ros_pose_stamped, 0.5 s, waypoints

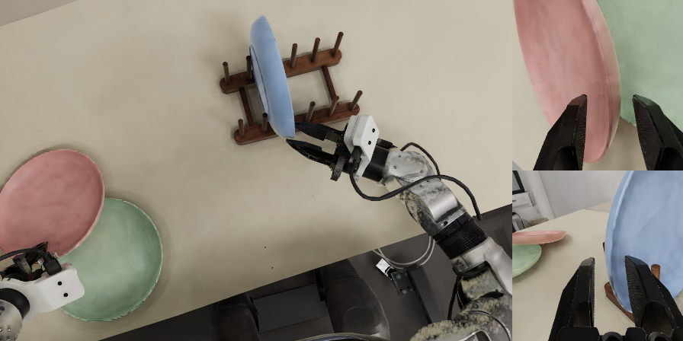R 327 -80 116, 60 80 -3, 79 -59 -17, 22. L 259 322 59, 55 -21 -81, -83 -5 -55, 29. Camera 147 31 836, 20 -6 -98, -27 -96 0
right_pose: {position: {x: 0.3274, y: -0.0798, z: 0.1158}, orientation: {x: -0.666, y: -0.268, z: -0.594, w: 0.363}}
right_gripper: {position: 0.0219}
left_pose: {position: {x: 0.2585, y: 0.3225, z: 0.0587}, orientation: {x: -0.667, y: 0.678, z: -0.281, w: 0.129}}
left_gripper: {position: 0.0290}

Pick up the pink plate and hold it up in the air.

right_pose: {position: {x: 0.2922, y: -0.0996, z: 0.1284}, orientation: {x: -0.638, y: -0.361, z: -0.601, w: 0.319}}
left_pose: {position: {x: 0.2590, y: 0.3217, z: 0.0564}, orientation: {x: -0.667, y: 0.678, z: -0.279, w: 0.129}}
left_gripper: {position: 0.0000}
